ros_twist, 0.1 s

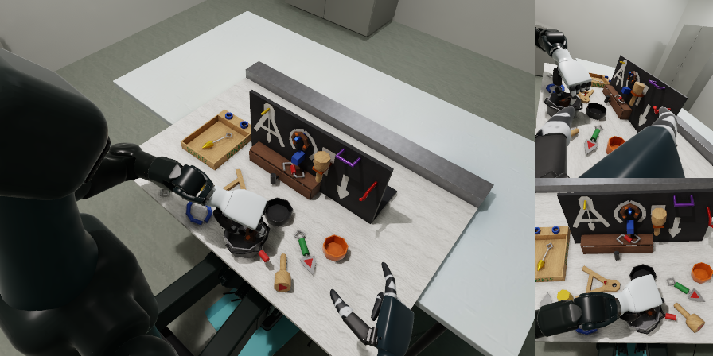R 382 -349 257, 48 88 -5, 83 -43 36, 95, tips -2 28 199, 4 137 199, -12 80 139, -35 88 135, -57 99 133. L 380 -44 75, 2 -8 -100, 48 -87 8, 25, tips -16 84 185, -7 162 173, 5 111 123, 28 117 119, 51 127 115. Camera 28 -422 942, 47 43 -77, 67 -74 0

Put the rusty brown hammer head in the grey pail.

right_twist: {linear: {x: 0.000, y: 0.000, z: 0.000}, angular: {x: 0.00, y: 0.00, z: 0.00}}
right_gripper: {position: 0.095}
right_thumb: {thumb_x: 0.000, thumb_y: 0.000, thumb_z: 0.000}
right_index: {index_x: 0.000, index_y: 0.000, index_z: 0.000}
right_middle: {middle_x: 0.000, middle_y: 0.000, middle_z: 0.000}
right_ring: {ring_x: 0.000, ring_y: 0.000, ring_z: 0.000}
right_little: {little_x: 0.000, little_y: 0.000, little_z: 0.000}
left_twist: {linear: {x: 0.012, y: 0.000, z: -0.013}, angular: {x: 0.00, y: 0.00, z: 0.00}}
left_gripper: {position: 0.000}
left_thumb: {thumb_x: 0.000, thumb_y: 0.000, thumb_z: 0.000}
left_index: {index_x: 0.000, index_y: 0.000, index_z: 0.000}
left_middle: {middle_x: 0.000, middle_y: 0.000, middle_z: 0.000}
left_ring: {ring_x: 0.000, ring_y: 0.000, ring_z: 0.000}
left_little: {little_x: 0.000, little_y: 0.000, little_z: 0.000}
